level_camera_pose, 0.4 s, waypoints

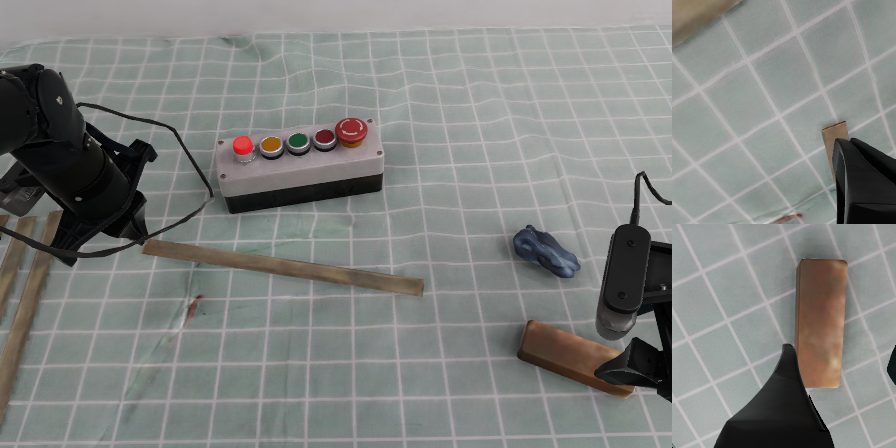R 234 458 212, -30 94 15, 43 -1 90, 63. L -237 477 354, 6 99 15, 49 -16 86, 0. Camera 517, -3 80 60, 100 3 0
R559615303470594515543499590063 L441619338506599515549484586000

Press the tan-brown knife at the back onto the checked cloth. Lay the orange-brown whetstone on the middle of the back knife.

R558614302470594514542500591064 L446619338506598519530480593000
